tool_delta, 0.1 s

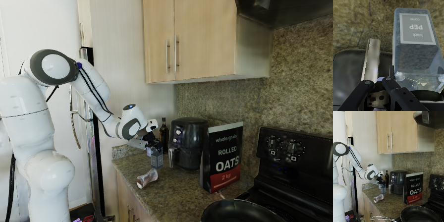R -72 369 917, 34 84 43, -78 0 62, 59. Camera 530, 0 14 99, 100 2 0

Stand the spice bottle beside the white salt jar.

R484537505496501496460
